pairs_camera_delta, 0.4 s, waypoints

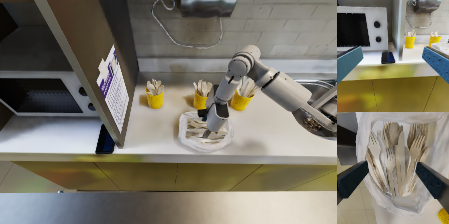R 159 67 696, -12 61 78, 9 -78 62, 78. L -282 262 488, 8 -79 61, 100 6 -5, 94. Base. Head 0 52. Camera 681, 0 -62 -78

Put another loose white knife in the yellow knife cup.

R: position x=-7 y=+0 z=+19 rotation rx=-4.3 ry=-2.3 rz=-3.3 grip=-34 | L: position x=+0 y=+0 z=+0 rotation rx=+0.0 ry=+0.0 rz=+0.1 | base forward=+0 left=+0 turn_left=+0.0
